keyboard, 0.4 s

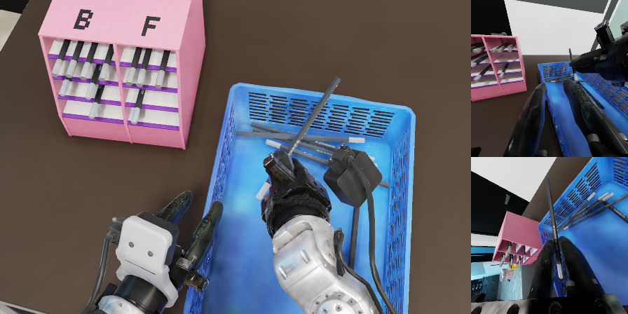R 56 598 296, -5 53 85, 69 63 -35, 7. L -40 593 241, 45 15 88, 89 -13 -43, 24. Camera 730, 0 89 45, 100 0 0

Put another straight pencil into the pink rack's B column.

R> a4 r5 s8 k1 j3 x7 L> d12 r4 s11 e1 l1
